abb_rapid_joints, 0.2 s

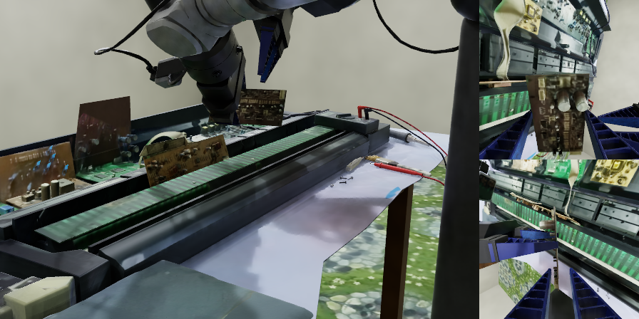R joints -39 -28 21 -85 -69 87 -77, 366 -54 197, -3 59 -81, 26 -78 -57, 26. L joints -22 28 -27 -83 80 49 67, 379 2 147, 27 -77 -58, 18 -55 82, 69. Camera -155 822 314, 53 -81 -26, -84 -54 0
T_ROB_R: MoveAbsJ [-38.8,-28.0,20.9,-84.5,-68.8,86.9,-76.6], vmax, fine, tool0;
T_ROB_R: g_MoveTo 26.0;
T_ROB_L: MoveAbsJ [-22.0,28.0,-27.5,-82.8,79.6,48.7,66.6], vmax, fine, tool0;
T_ROB_L: g_MoveTo 69.0;

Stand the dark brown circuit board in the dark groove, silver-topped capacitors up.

T_ROB_R: MoveAbsJ [-39.1,-27.7,21.1,-84.5,-68.7,86.9,-76.5], vmax, fine, tool0;
T_ROB_R: g_MoveTo 25.9;
T_ROB_L: MoveAbsJ [-21.8,27.7,-27.3,-82.8,79.6,48.3,66.2], vmax, fine, tool0;
T_ROB_L: g_MoveTo 55.7;
